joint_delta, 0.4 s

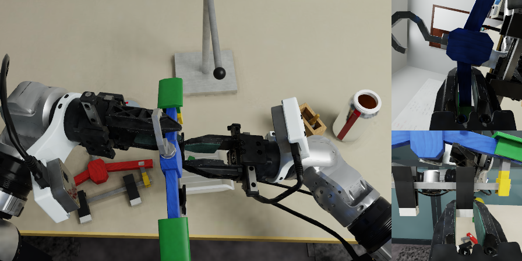R joints -45 -50 47 0 77 -10 55, 260 10 240, -7 96 26, 100 6 1, 18. L joints -64 46 -45 27 -52 -69 -64, 256 24 306, -23 -96 17, -25 -11 -96, 14. Camera 68 -2 670, 46 0 -89, 0 -100 0

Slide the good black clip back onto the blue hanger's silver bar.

R498500499500500493500520 L501502500496504505505486
